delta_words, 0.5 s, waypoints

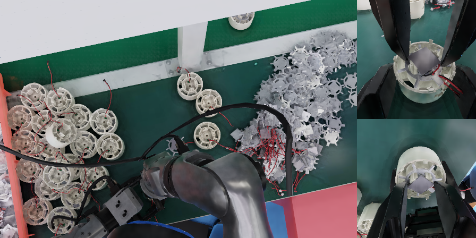R -47 868 40, -12 99 -7, 44 -1 -90, 27. L -48 894 40, 74 38 56, 60 0 -80, 51. Camera 917, 0 98 20, 100 0 0

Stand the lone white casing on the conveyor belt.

R right 53 up 34 away 10 tipaway 1 cw 11 tipright 1 open 6 L left 2 up 19 away 8 tipaway 0 close 13
